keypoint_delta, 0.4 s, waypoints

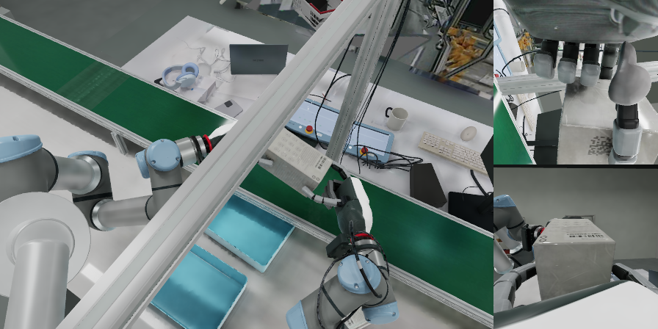R 200 816 537, -78 -23 58, 59 3 81, 100, tips -28 59 215, -29 181 214, -33 93 138, -54 91 136, -77 93 132. L 83 786 610, 84 0 -54, 54 0 84, 90, tips 5 73 206, 4 184 204, 21 107 131, 41 110 127, 63 116 119. Camera 1278, 0 82 58, 100 0 0

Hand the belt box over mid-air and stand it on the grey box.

R498499507496501487497498501t500501500i500500500m500500500r500500500l500500500 L500500500476500461524501538t500500500i500499500m500500500r500500500
